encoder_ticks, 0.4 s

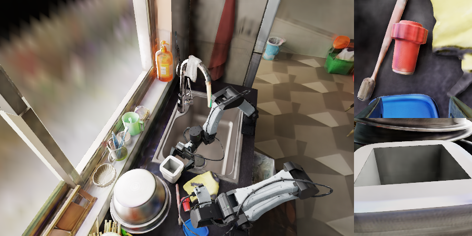R joints 47 133 58 67 -21 -2, 334 138 59, 38 92 -14, 92 -38 -1, 89. L joints 31 52 28 -49 27 76, 187 322 71, 46 -26 -85, -72 -67 -18, 54. Camera 184 642 982, 19 -65 -74, -96 -28 0
2578,3558,2703,2810,1810,2021,89,2396,2641,2369,1491,2355,2912,54

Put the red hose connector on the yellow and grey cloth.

2578,3558,2703,2810,1810,2021,49,2511,2617,2321,1545,2495,2764,54
